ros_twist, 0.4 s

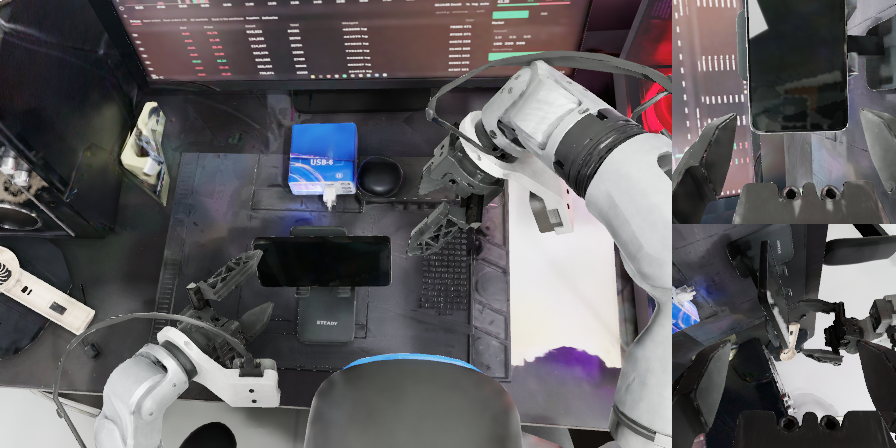R 271 10 221, -26 56 -79, -91 12 39, 83. L 226 187 135, 77 -54 -33, -39 2 -92, 83. Camera 2 8 856, 38 12 -92, 5 -99 -11

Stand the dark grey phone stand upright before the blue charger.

right_twist: {linear: {x: 0.000, y: 0.000, z: 0.000}, angular: {x: 0.00, y: 0.00, z: 0.00}}
right_gripper: {position: 0.084}
left_twist: {linear: {x: -0.020, y: 0.012, z: 0.008}, angular: {x: 0.00, y: 0.00, z: 0.00}}
left_gripper: {position: 0.084}
